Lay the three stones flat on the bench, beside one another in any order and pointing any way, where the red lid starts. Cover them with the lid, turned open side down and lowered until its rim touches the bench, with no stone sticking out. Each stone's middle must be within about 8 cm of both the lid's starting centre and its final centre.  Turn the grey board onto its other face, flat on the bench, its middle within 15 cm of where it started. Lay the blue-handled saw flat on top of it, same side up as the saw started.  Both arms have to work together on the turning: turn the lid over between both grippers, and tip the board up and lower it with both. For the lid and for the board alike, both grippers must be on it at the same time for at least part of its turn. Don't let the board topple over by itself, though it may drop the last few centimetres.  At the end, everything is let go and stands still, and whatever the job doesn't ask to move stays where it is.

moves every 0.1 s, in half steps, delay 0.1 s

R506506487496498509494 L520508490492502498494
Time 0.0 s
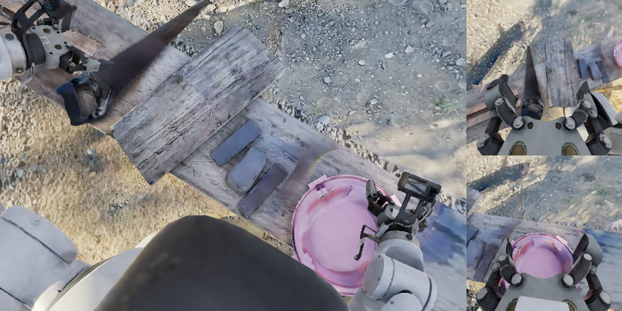C579 R588714277533560573592496462121e536708164 L431679345565560547561497421121e376683250

R510514473492496519494 L538514482481506495494
R529524447486494532481 L574528465465512493483e462452523
R537534429481490542484 L599538455454514490487e454436537
R553536414478490548473e590476479 L612554442445518491477
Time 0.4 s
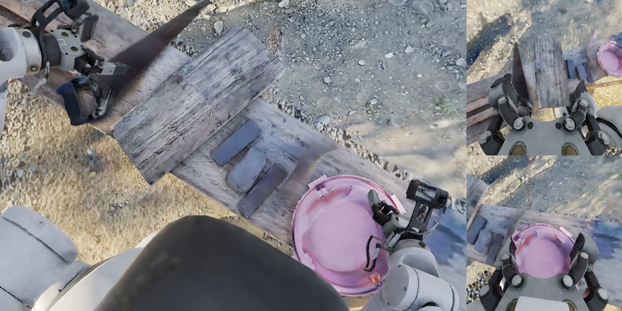C579 R588718270516570570594511467107e541707164 L442682340570563533556479420108e373679253

R555540409476490554481e615458459 L618554441442520488484
R562544402473490551471 L621548441442520488476e493444581
R560544401473490551480 L622546443443518487484e506446587
R558546398471488553471e642380438 L618552443443518490476
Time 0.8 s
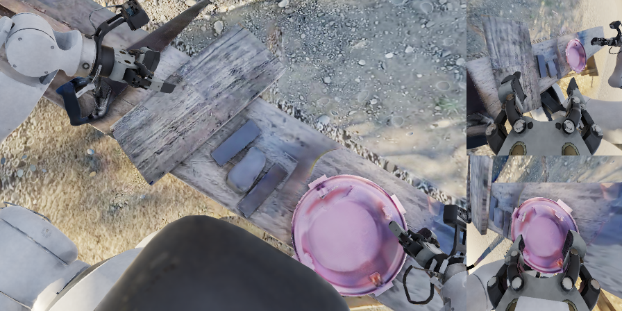C579 R595726253479578559586544473074e561697158 L467691327579562497542442430081e371670266

R558550395469486554480e639362468 L621552441442520488484
R560556398468488547474 L617542446446518488478
R560558406471490541484 L616536449448516487486
R542552442481496523490 L586524465462512488487
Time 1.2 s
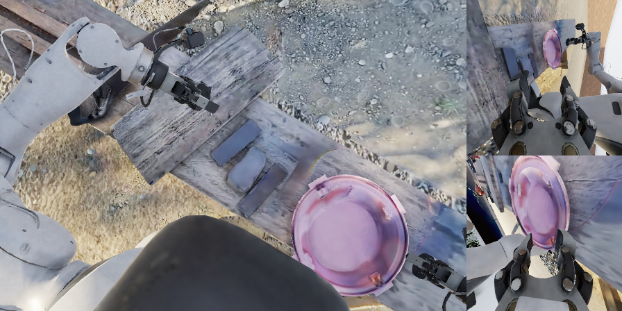C579 R601736236444572542567569472041e584676153 L490701315581547464530416455054e382674279

R533550462488500512500e534462549 L560516476474508492493e548516525
R528532476492502502500e516482527 L528504492489504497500e518496517
R513510494 L509502499
R505498504
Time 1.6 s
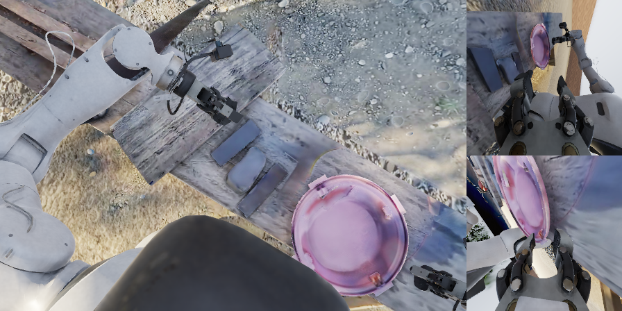C579 R606743230438569536562572468035e591668161 L500704310580537454524408467045e392679283

hold
hold
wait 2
R485514507
R473528514
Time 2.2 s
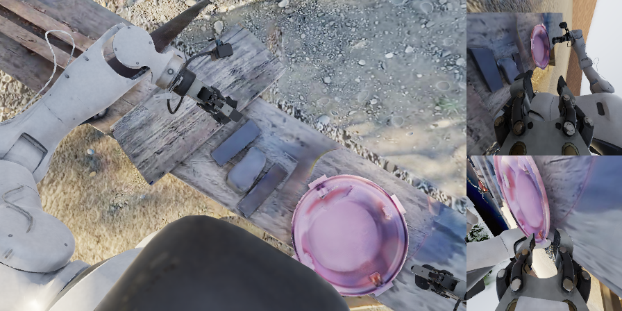C579 R606743231438570537562572468035e591669161 L500704310580537454524409467045e392679284

R459540518
R456544520
R461538517e499504505
R466530513e501500506
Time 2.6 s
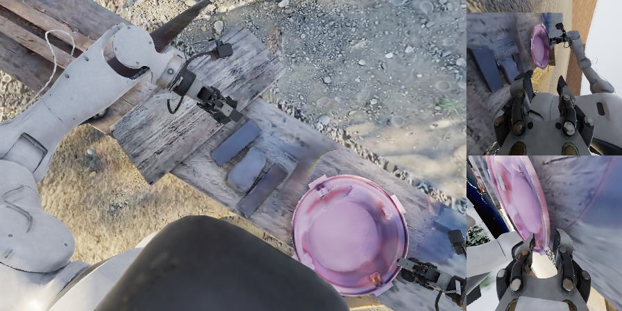C579 R600751234438569537562572468035e590671162 L500704310580538454524409467045e392679284

R484514505499498498465
R497504502500500500465
R500500500500500500478
R502502499500500500487
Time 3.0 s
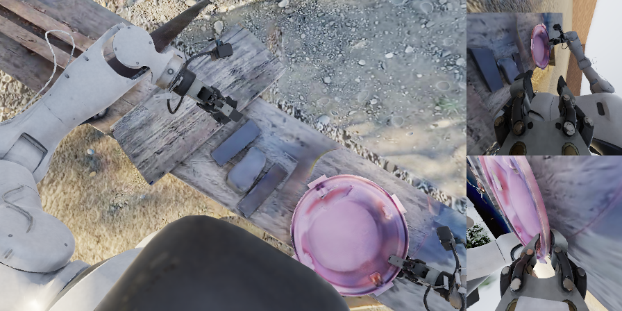C579 R596753236438569537562572468014e590671162 L500704310580538454524409467045e392679284

R502500499499500498487
R502500499499500498487
R503482498505500509490
R505462497510500517490
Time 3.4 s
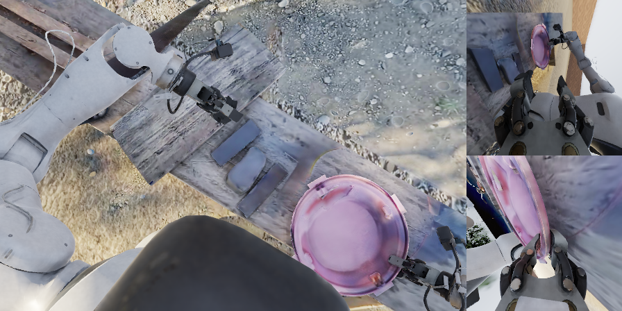C579 R596752236437568537561573469014e591671163 L500704310580538454524409467045e392679284

R505426501520502533490
R501394506527506537489
R514436496514500524493
R487438522511498514494e531432533
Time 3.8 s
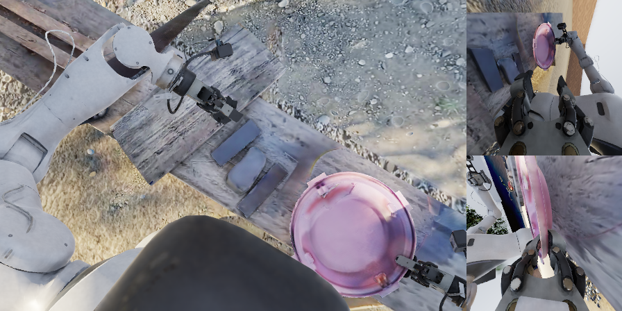C579 R595738237425547547543588480007e593666166 L500704310580538454524409467045e392679284

R456420555514496515494e520446514
R432410588516498507494
R416424597515500498494
R410432594514500496494
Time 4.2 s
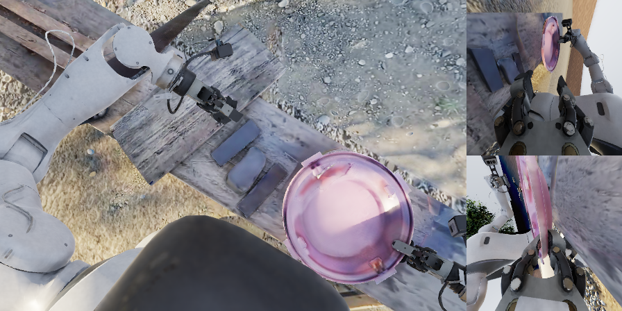C579 R586725249422539550537592487007e597656167 L500704310580538454524409467045e392679284

R411430596514502496494
R415432591512500497494
R418434589512500497494
R438450568510500497494
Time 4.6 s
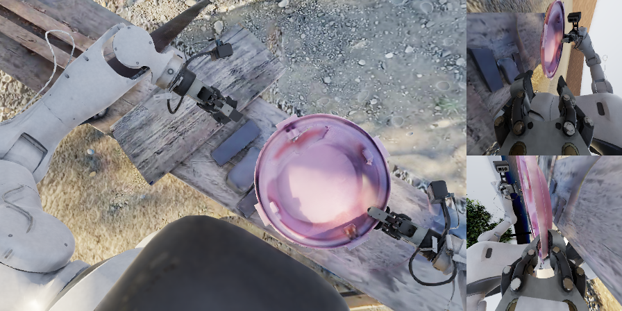C579 R569713267425537554540591493007e598652167 L500704310580538454524409467045e392679284

R454462544508498498494
R478480522e499508503
R490488511e497510499
R497496502
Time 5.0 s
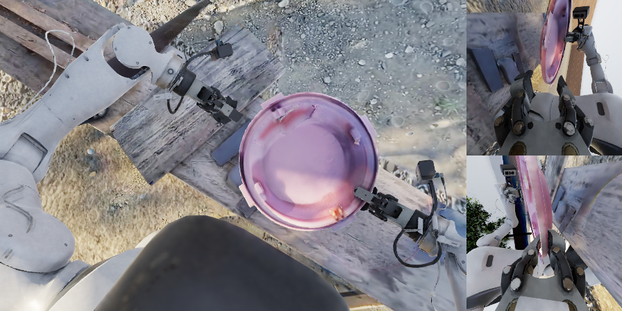C579 R562708275425537555542591497007e598652169 L500704310580538454524409467045e392679284

hold
hold
R498496501
hold
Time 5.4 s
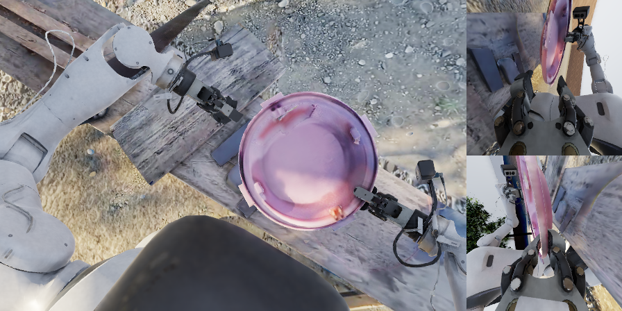C579 R562707275425536555542591497007e598653169 L500704310580538454524409467045e392679284

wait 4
L514508492
L529516482499498498500
L548524471497498499491
L557530463497500499491
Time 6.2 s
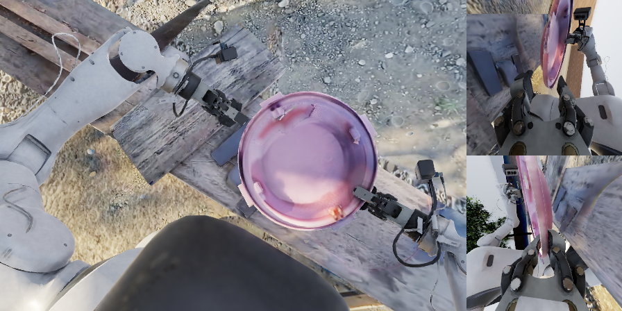C579 R562707275425536555542591497007e598653169 L504706309581537455524409467044e394680283

L552524466499502498487e524512502
L541516475500500500492e519506505
L520508490500500500465
L509500495500500500469
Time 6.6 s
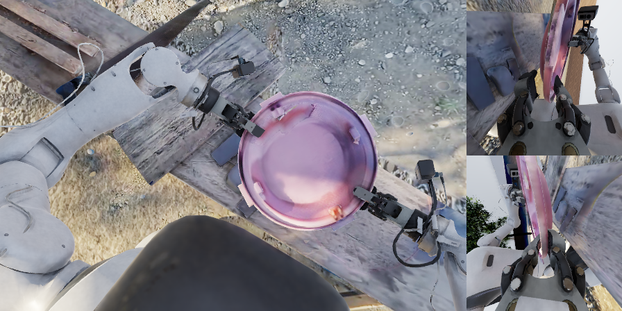C579 R562707275425536555542591497007e598653169 L513711303581537454524408468025e398683283

L501498502500500500481
L500500500500500500492
L500500500500500500492
L500500500500500500492
hold
R499498503512500493494 L499498503510500494492
R500496504522500487494 L499496505522500487492
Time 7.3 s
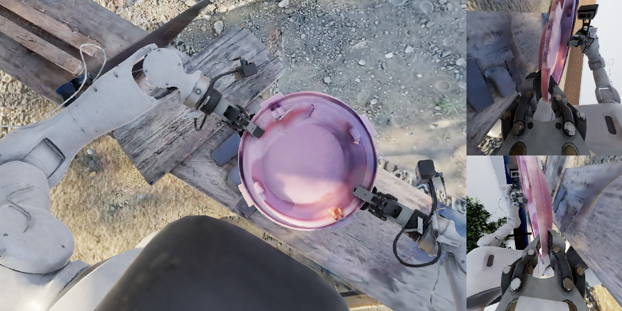C579 R562707275425536556542591498007e598653169 L514710303581537454522409466008e398683283

R499492505538500477494 L497492507538498477492
R497490507550500470494 L498490508548498471492
R494488506553500468494 L495490508550500467492
R494486506553500468494 L495488508552500466492
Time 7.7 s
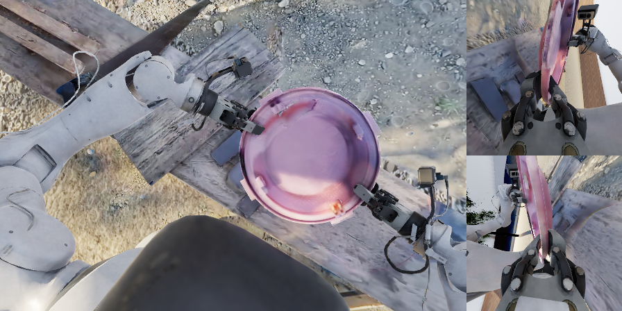C579 R562705277432531566558578524007e598653165 L514709305588533465507420441008e394684279

R496486505553498468494 L497486507553498468492
R495486503551500469494 L496486505553498468492
R493486504553500468494 L494486506552500466492e502530452
R492486502553500468494 L494486506550500467492e512536451
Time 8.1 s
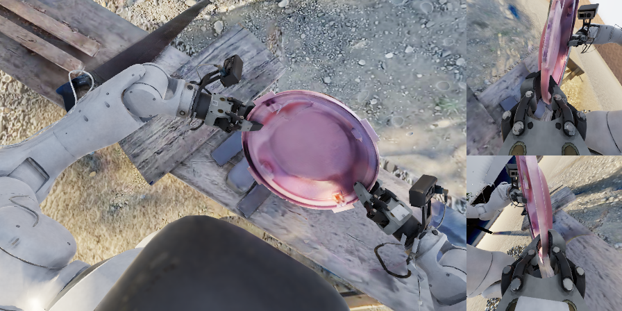C579 R561702278437521575572551547007e597654162 L514705308594524476492446416008e391685274

R495486503553500468494e489528490 L496486505550498467492
R495486503553500468494e490530495 L496484505552498466492
R493486504554500470494 L493484504552498466492e520524467
R493486504554498470494 L493482504551498465492e507508489
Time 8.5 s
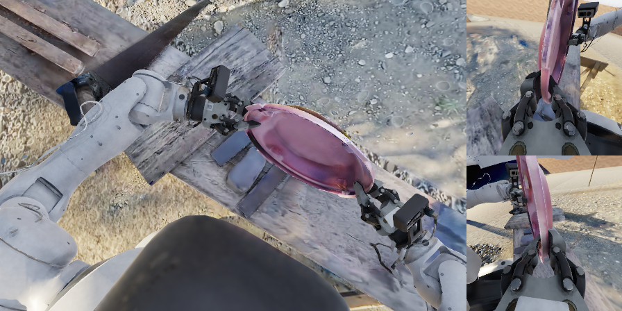C579 R560698278440504580580504560007e595659160 L513701309598507482483491402008e396694263

R490484503554498470494 L490482503554500465492
R491484505553500468494 L492482502557500463492
R492484502555500467494 L491480501557500463492
R491486501555500467494 L492482498556502464492e494480541
